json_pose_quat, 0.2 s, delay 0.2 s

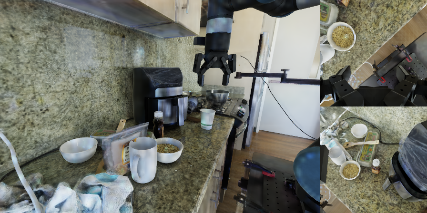R 344 -12 303, 0 -2 -100, -68 -73 1, 85. Camera 212 534 357, 52 -82 -25, -84 -54 1
{"arm": {"position": [0.344, -0.012, 0.303], "rotation": [0.009, 0.930, -0.367, 0.006], "gripper": 0.085}}

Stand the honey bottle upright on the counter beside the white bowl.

{"arm": {"position": [0.465, -0.032, 0.247], "rotation": [0.010, 0.930, -0.366, 0.018]}}
